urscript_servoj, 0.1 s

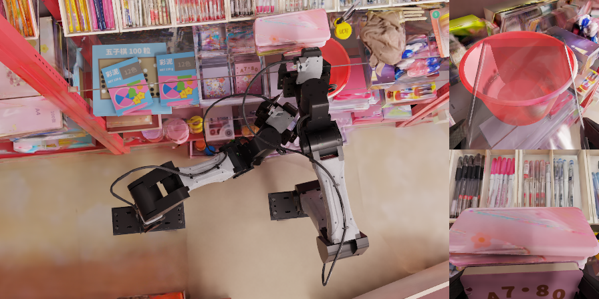R joints 8 57 70 -35 6 2, 323 -202 360, 93 2 -37, 3 -100 1, 75. L joints -68 98 53 24 -25 -9, 251 -191 167, 72 -62 -32, -66 -75 -1, 81. Camera -99 16 1636, 17 -2 -99, -9 -100 0
servoj([0.1324, 0.9936, 1.2217, -0.6131, 0.1012, 0.0356]) # right
rq_move(61) # right
servoj([-1.1813, 1.7122, 0.9284, 0.4235, -0.4362, -0.1512]) # left
rq_move(45) # left

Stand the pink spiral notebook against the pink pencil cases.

servoj([0.1501, 1.0272, 1.2294, -0.5879, 0.1473, 0.0551]) # right
rq_move(95) # right
servoj([-1.1707, 1.7505, 0.9584, 0.4446, -0.4368, -0.1214]) # left
rq_move(83) # left
